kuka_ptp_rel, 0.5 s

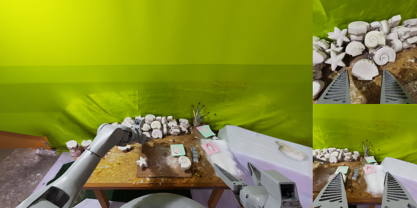R joints -128 3 9 -164 5 -17 6, 330 -264 209, 93 0 -38, 1 -100 3, 119. L joints 31 21 24 -99 -36 62 14, 660 107 34, 67 -21 -71, -33 -94 -3, 94. Base. Camera 34 23 661, 86 0 -51, 0 -100 -1

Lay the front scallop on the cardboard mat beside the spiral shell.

L: PTP_REL {A1 -1.95, A2 0.43, A3 2.59, A4 3.62, A5 -1.50, A6 -2.98, A7 0.45}
L: GRIP(91.0)
